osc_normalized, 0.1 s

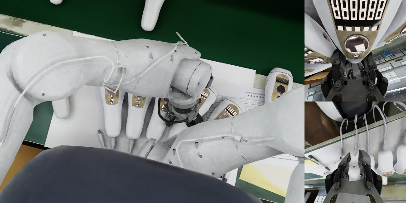R 192 -36 39, 5 -1 -100, 32 95 0, 23. L 293 -75 48, -34 -17 -93, -28 -92 27, 54. Camera 190 -10 974, 16 4 -99, 24 -97 0

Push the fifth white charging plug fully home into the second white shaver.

[-0.002, -0.005, 0.003, -0.005, 0.004, 0.000, 0.61, 0.002, 0.001, 0.000, 0.000, 0.000, 0.000, 0.33]
